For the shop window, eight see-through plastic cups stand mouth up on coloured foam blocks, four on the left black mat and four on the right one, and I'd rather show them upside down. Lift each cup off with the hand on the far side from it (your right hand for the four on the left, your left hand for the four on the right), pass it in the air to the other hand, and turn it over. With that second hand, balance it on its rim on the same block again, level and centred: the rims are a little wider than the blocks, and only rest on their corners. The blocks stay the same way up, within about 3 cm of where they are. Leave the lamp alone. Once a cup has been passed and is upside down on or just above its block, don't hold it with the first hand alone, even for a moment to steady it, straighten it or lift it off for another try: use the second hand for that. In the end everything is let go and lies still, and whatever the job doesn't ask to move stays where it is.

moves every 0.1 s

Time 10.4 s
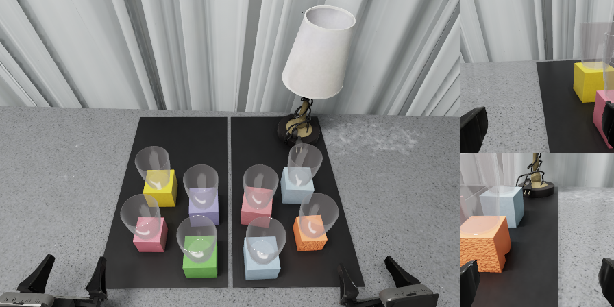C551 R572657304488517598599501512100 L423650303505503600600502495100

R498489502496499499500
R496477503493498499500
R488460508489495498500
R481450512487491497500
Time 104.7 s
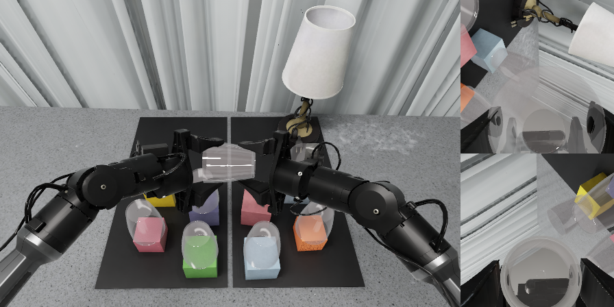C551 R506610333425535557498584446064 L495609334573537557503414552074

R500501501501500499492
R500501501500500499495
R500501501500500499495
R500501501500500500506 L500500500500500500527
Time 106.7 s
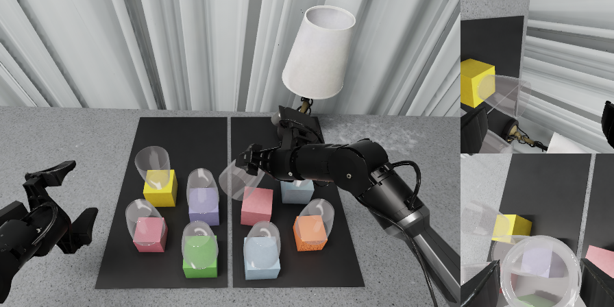C551 R512622341446568550584549524063 L430616323512534593485408536099

R518523507519479462500 L484508503500494503500
R515524505516481466500 L492505504499498502500
R513524504515483470500 L495504505
R511526501511487478500 L497505504
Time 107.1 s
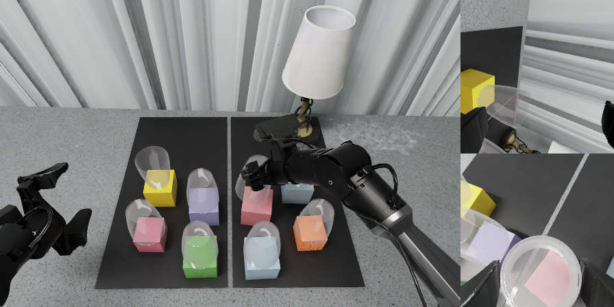C551 R515630343460576551586512549063 L428616323509534594484408535099

R508527501509491484500 L498505504
R506516501506495491500 L498505504
R506504501505498495500 L498504504
R506496501504500498500 L498503503
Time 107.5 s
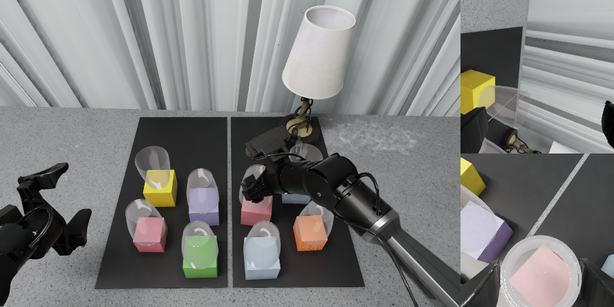C551 R515637343463577552583502556063 L428616323509534594485407535099

R506494500503500498500 L499502502
R506495500 L499502501
R506495499 L499501501
R505495499
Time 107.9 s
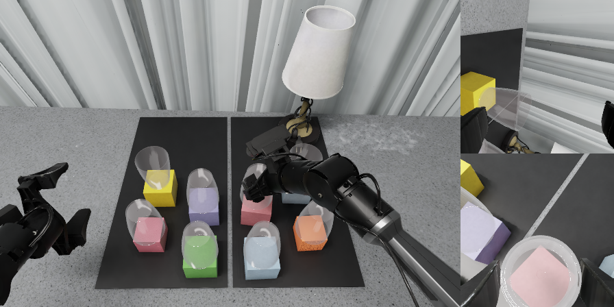C551 R516636343464577553583501556063 L428617323508534594486407535099

R504497499
R502500499
hold
R501502499
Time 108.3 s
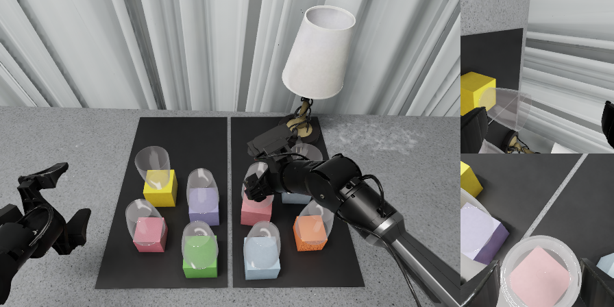C551 R517635343464576554583499556063 L428617324508534594486407535099

hold
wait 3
R501504500
R501508500
R501511500499500501500
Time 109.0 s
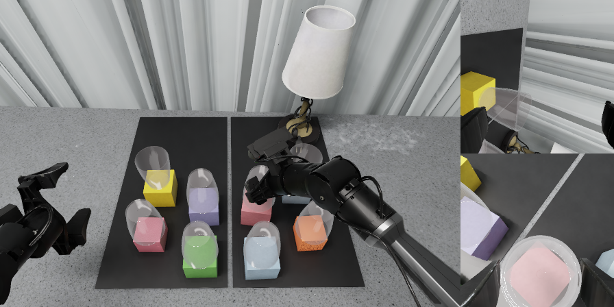C551 R517638342465578552583499556063 L428617324508534594486407535099

R499510502
R499507503
R499504504502501502500
R498502504502501502500
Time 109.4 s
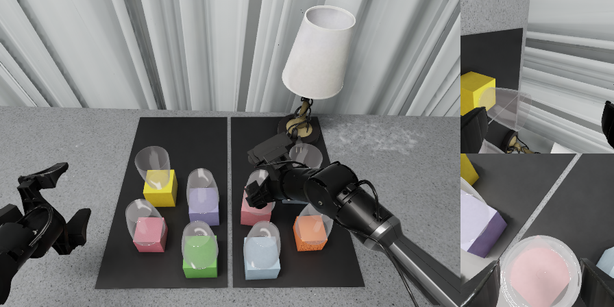C551 R518640342465578552583499556063 L428617324508534594486407535099

R499502504
R498502503
R499501503
R499501503
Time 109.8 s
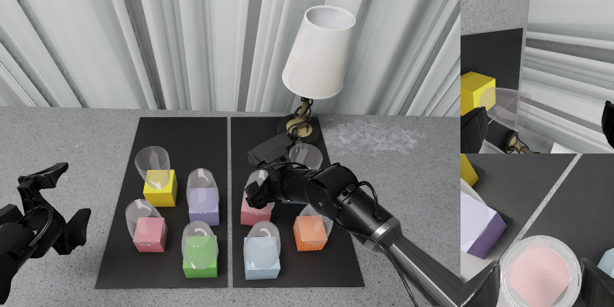C551 R517641342465577553583500556063 L428617324508534594486407535099

R499501503
R499501503
R499501502
R499501502
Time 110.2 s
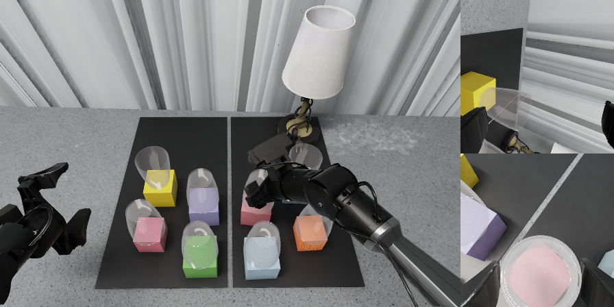C551 R517641342464577553583500556063 L428617324508534594486407535099

hold
hold
R500501501499500501536
R500501501499500500536
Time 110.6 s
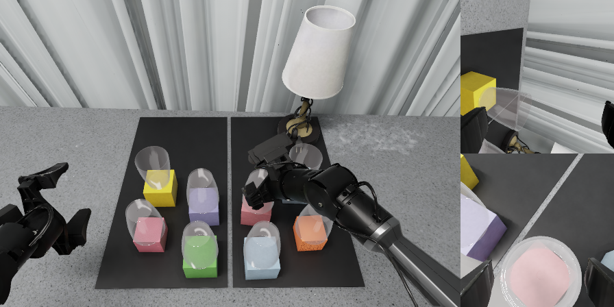C551 R517641343464576554583500556085 L428617324508534594486407535099

R502491498500500500523
R503480495
R500463493500498500500
R497451492500497501500
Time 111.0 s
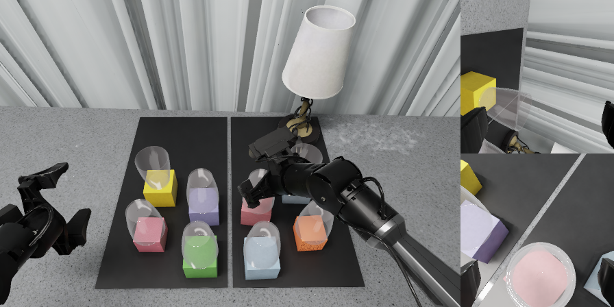C551 R517634343463576554583500556099 L428617324508534594486407535099

R475452501501492502500
R454462510502487502500
R435478515502483502500
R425487514503481503500
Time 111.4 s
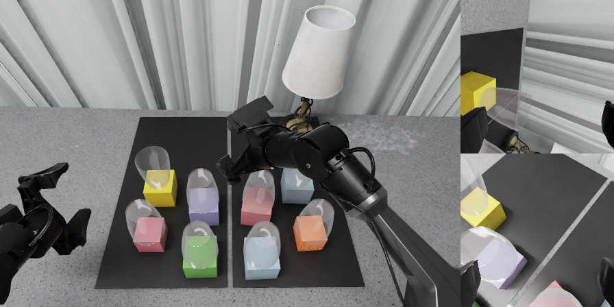C551 R502622349454572552576501565099 L428617324508534594486407535099

R421494510504480504500
R420497506505479505500
R426501500505480505500
R433503495505482505500
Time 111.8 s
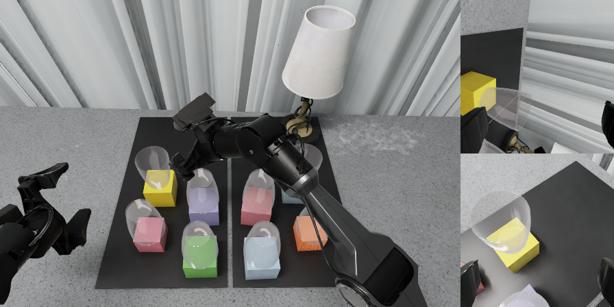C551 R475627354442569544560501580099 L428617324508534594486408535099

R448504491505486505500
R460503491505489505500
R476492492504493505500
R488481492504496505500
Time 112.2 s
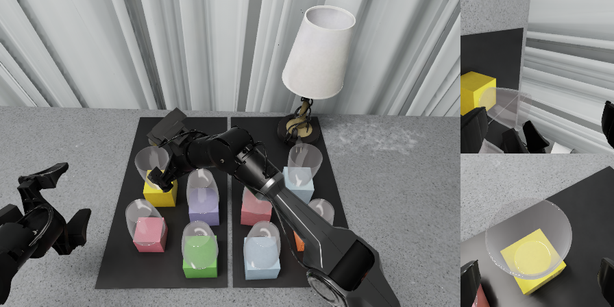C551 R463636354438569538552500585099 L428617324508534594486408535099

R495474492504497506500
R498471491504498506500
R498472491503498505500
R499473490503498505500
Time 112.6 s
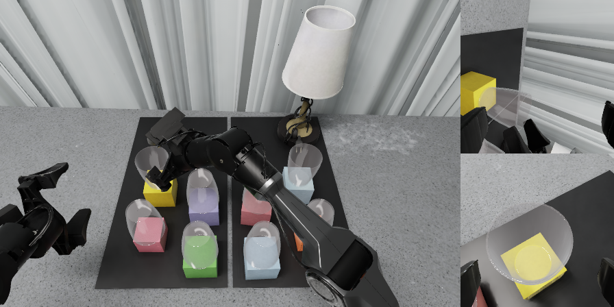C551 R463634354437567539552500585099 L428617324508534594486408535099

R499476490502498504500
R500483492502498503500
R500493496
hold
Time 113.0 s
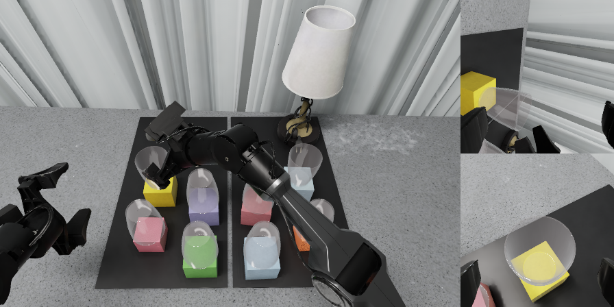C551 R463628351434564539550499586099 L428617324508534594486407535099

R499503501
R499503502
R499503501
R499502501
R499502501
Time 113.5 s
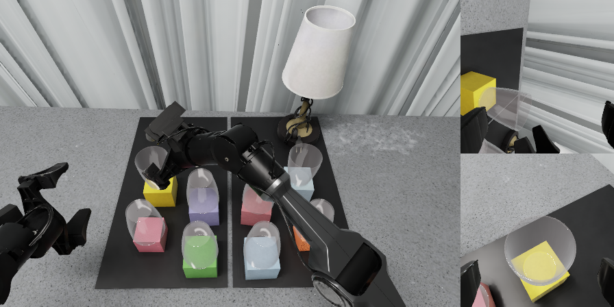C551 R462628352433564539550499586099 L428617324508534594486407535099

R500502501
R500502501
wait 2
R494510504
R488518508
R482525511
R480526512
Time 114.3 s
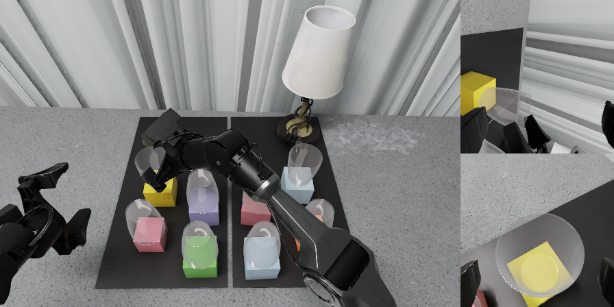C551 R458636354434565538550500586099 L428617324508534594486407535099

R483518510
R487510507
R493500504
R497493502
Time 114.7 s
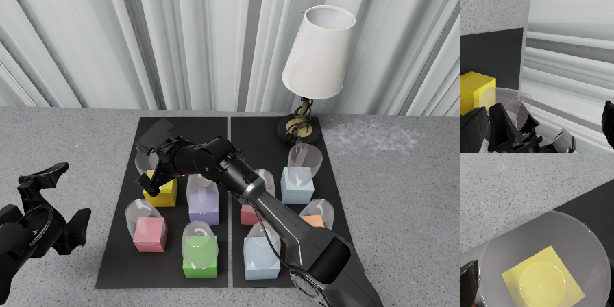C551 R454644356434566537550501587099 L428617324508534594486407535099

R500489501
R501488501
R501489501
R501489501
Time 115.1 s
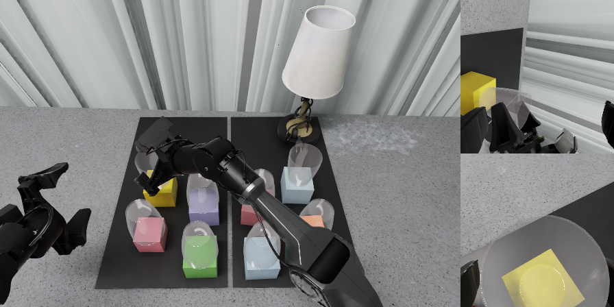C551 R454642356434565538550500587099 L428617324508534594486407535099

R501492500
R502495500
R501497499
R501497499
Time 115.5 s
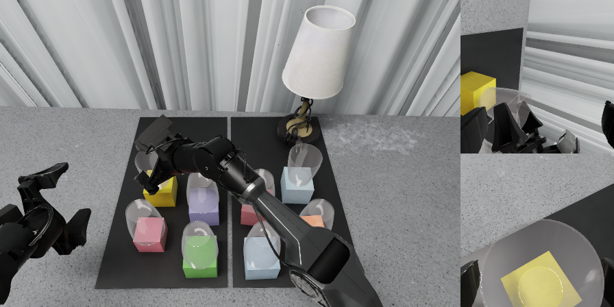C551 R454642357434564539550499587099 L428617324508534594486407535099

R501497499
R501498499
hold
hold
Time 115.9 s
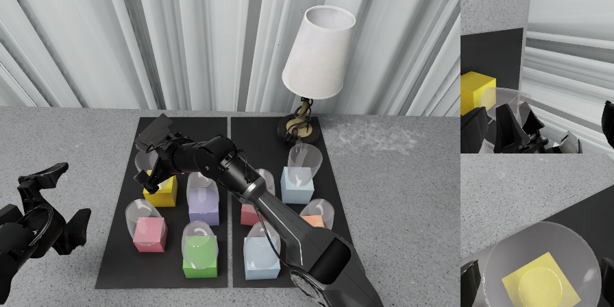C551 R454640356433564539550499587099 L428617324508534594486407535100

hold
R500503500
R500503500
R500502500
R500502500499500499494
R500502500499500499494
R500502500499500499488
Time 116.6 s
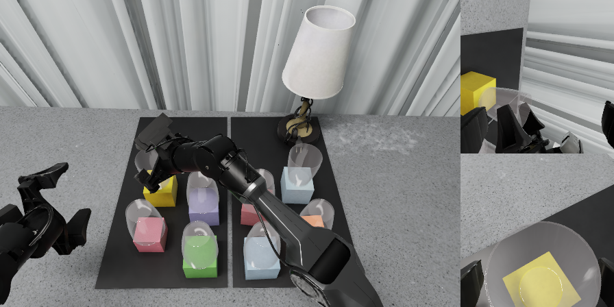C551 R454640356434564539550499587091 L428617324508534594486407535100

R500502501500500499488
R500502501500500500488
R500501501500500500488
R500491500499502504488
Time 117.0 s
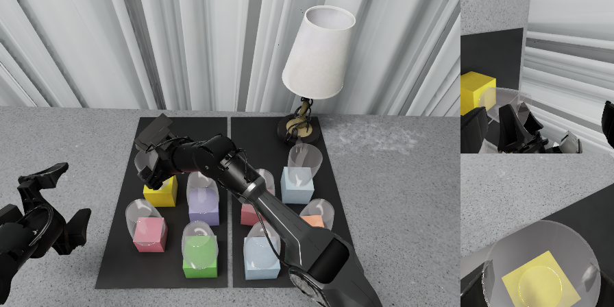C551 R454641356434564539550499587075 L428617324508534594486407535100

R500482500499503508488
R502471500494508514494 L508497502500502499500
R505461501491512519494 L515493504500505498500
R512452501485517525494 L523490506499509497500
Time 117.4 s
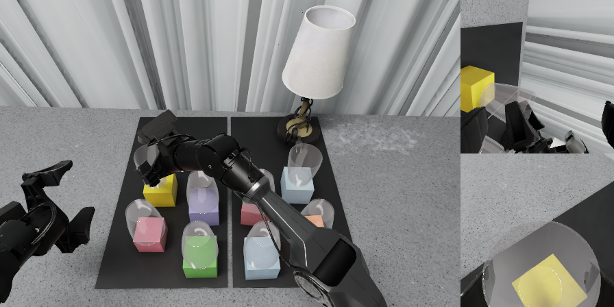C551 R455635355431560540557512581074 L430615324512534593486408536100

R518449502481521527504 L527488506499511496500
R525451501477523529500 L535487506498513495500
R529454500474524529500 L540486505498515495500
R533458499472524529500 L546485504497517495500
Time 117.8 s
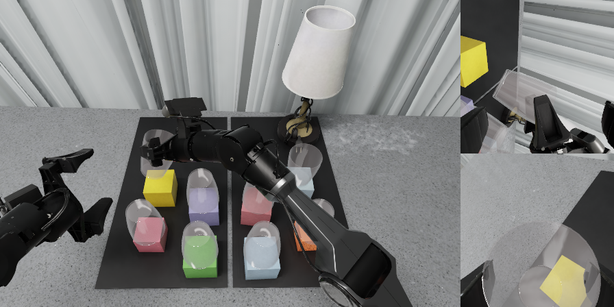C551 R463622355427553544568548556074 L441611327527535590488409539100

R536462498472525529500 L549485503497518494500
R539467495471525529500 L553485500496518494500
R541472494471525529500 L554485498496518494500
R543477492471524529500 L554485496496518494500
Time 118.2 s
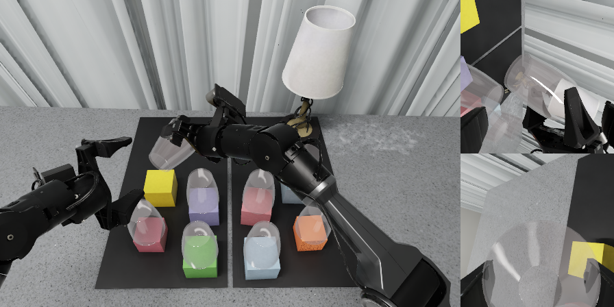C551 R476613351427548549561578515074 L458607330546537580492411546100

R545482491472524528500 L553487495496518494500
R547489488472525528500 L551489494496516494500
R547495487472525527500 L548491493497515495500
R545502487474523526500 L542493495497512496500
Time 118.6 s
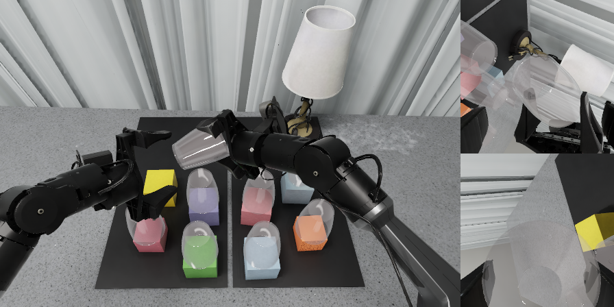C551 R491609345429544554539589478074 L473605330560538570497413550100

R542507488476522524500 L538495496498510496500
R534511491479519520500 L531497498499507496500
R528512494482516517500 L525497500500504496500
R516511501489510511500 L515494499501501496500
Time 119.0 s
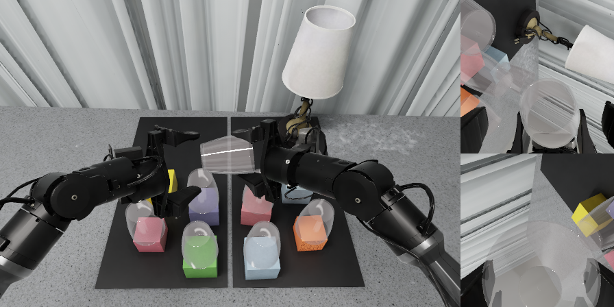C551 R504609338432543559511586450074 L484607332567540563501415553100

R507509507495506506500 L507491497501500496500
R500508510498503503500 L501489495502500497500
R498509511498502501500 L499489495502500497500
R498509511 L498489495502500498500
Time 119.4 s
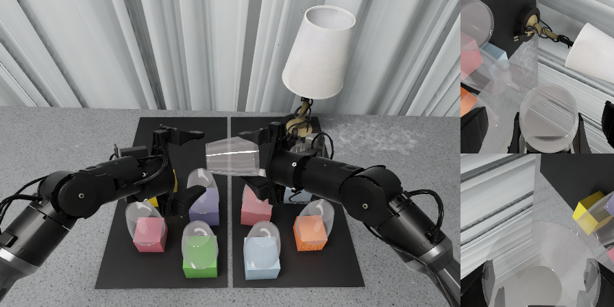C551 R506609336432542560505585447074 L486607332567540562500416554100

R498509511 L498490495502500498500
R497508510 L499491495502500498500
R498507508 L498492495
R499504504 L499493496
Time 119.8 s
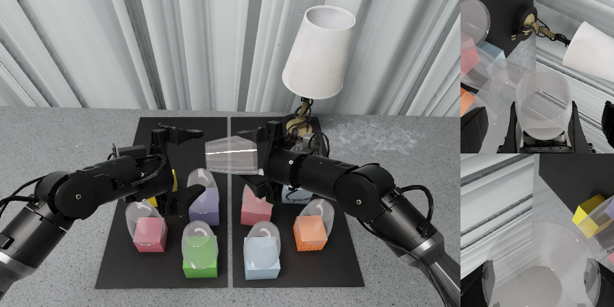C551 R506611339433542561504584446074 L486606332568538563499415553100

R500501502 L499496497
L500498499
hold
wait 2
L507505506500500499495
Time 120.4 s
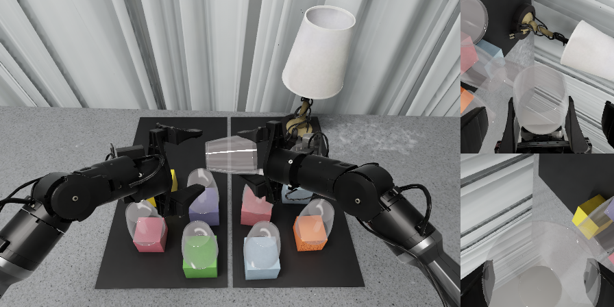C551 R506612339433542561504584445074 L486605331568537563499415552099

L513509513500500499495
L518514519500500499492
L521519523499500501492
L519517520500500501492
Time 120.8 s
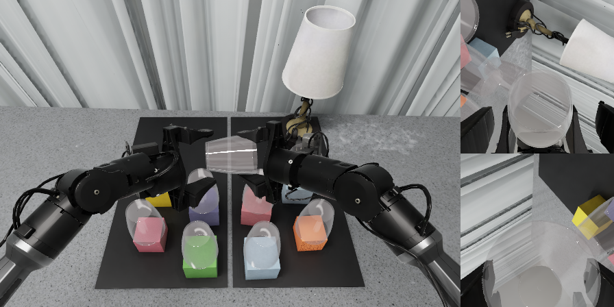C551 R506612339433542561504584446074 L491608336569536563497415553088

L516512516500500501492
L509507510501500501492
L504503506501500501492
L501501503501500502492
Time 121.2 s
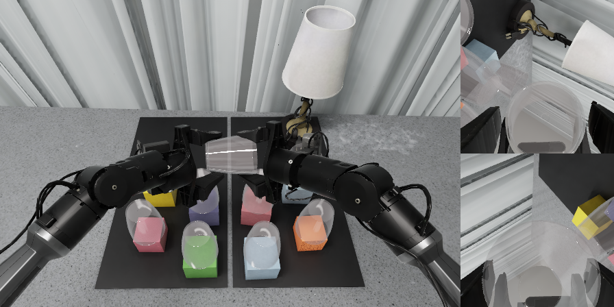C551 R506612339433542561504584446074 L494610339569536563496415553075

L501501502501500502492
L500502502501500501492
L500503502501500502492
L499503502501500502492
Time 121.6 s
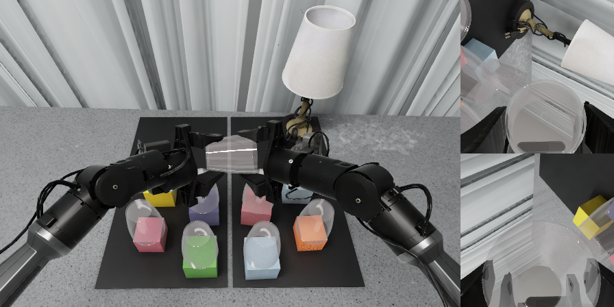C551 R506611339433542561504584446074 L495610339569536563496415553064

L499502502500500501492
L499502501501500501492
L499502501501500501495
L499501501500500501495
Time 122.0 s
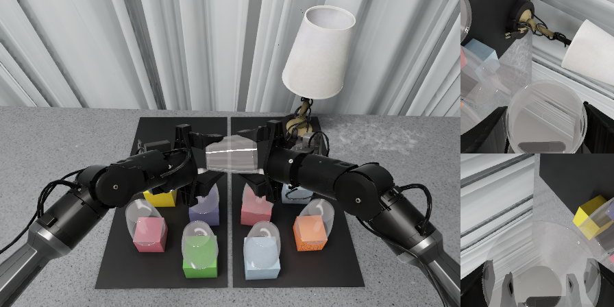C551 R506611339433542561504584446074 L495610339569536563496415553063

L499501501500500501506
hold
R499501499500500500526
R499501499500500500526
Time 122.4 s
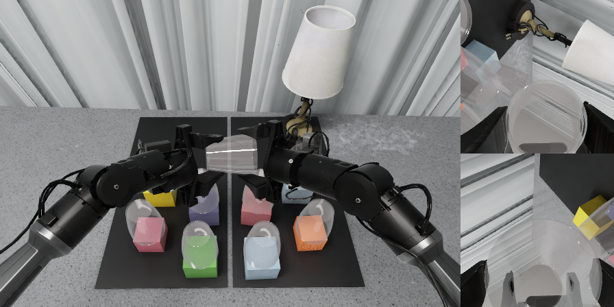C551 R506611339433542561504584446091 L495611339568537563498415552063

R508496492500500500515
R517491486 L500498498
R533488478500503500500 L497496502503502503500
R545490474500504498500 L493494505507503508500
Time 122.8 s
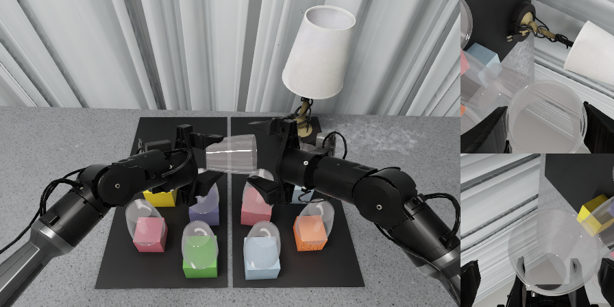C551 R513606335433540563501585448099 L494611340568537563500414551063

R560500476502510497500 L487492510512506516500
R570509480503514496500 L482492513515508521500
R576521486504519495500 L475493517519510528500
R577529490505522494500 L469495519521511533500
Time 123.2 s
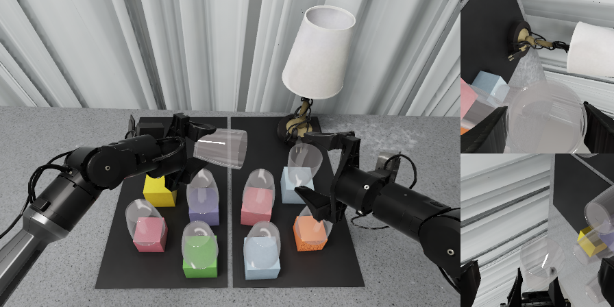C551 R536606328447536576494589454099 L488608345564542564525410534063

R570534492505522494500 L464498520521513538500
R565535495505522494500 L461501520521513540500
R554532497504519494500 L458506519520514542500
R546530498503517494500 L457509518519514543500
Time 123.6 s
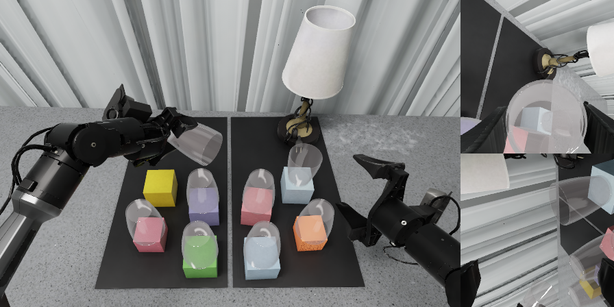C551 R556614324467532589488592463099 L475608352553554566566425508063

R529522501501510495500 L457515516517514544500
R516515504499505496500 L457519515515515545500
R507511506498502497500 L460527512513515545500
R503510506497501499500 L463534511511515544500
